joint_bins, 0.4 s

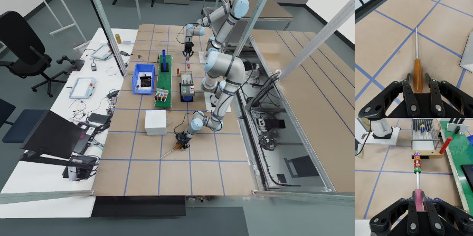R joints 82 -107 143 -120 -60 -102, 304 -142 130, -2 51 -86, 100 5 1, 20. L joints -22 -119 -121 -9 76 31, 399 842 22, 35 24 -91, 56 -83 0, 49. Camera 461 1142 1032, -4 -49 -87, -100 0 5

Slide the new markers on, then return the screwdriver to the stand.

128 128 128 128 128 128 1 128 127 129 128 128 128 141
